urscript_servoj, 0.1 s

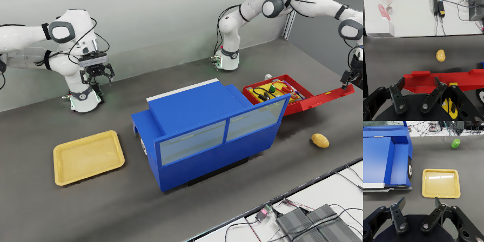R joints -99 79 141 -159 -57 91 69, 313 -417 334, 34 0 -94, 0 -100 0, 84. L joints 21 44 -10 -56 5 106 14, 762 729 287, 13 0 -99, -1 -100 0, 85. Camera 1335 -459 1077, -64 29 -71, 41 91 0
servoj([-1.7239, 1.3779, 2.4572, -2.7805, -0.9941, 1.5875, 1.2019]) # right
rq_move(2) # right
servoj([0.3711, 0.7702, -0.1694, -0.9739, 0.0930, 1.8486, 0.2479]) # left
rq_move(0) # left

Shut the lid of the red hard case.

rq_move(0) # right
servoj([0.3712, 0.7812, -0.1682, -1.0037, 0.0923, 1.8908, 0.2431]) # left
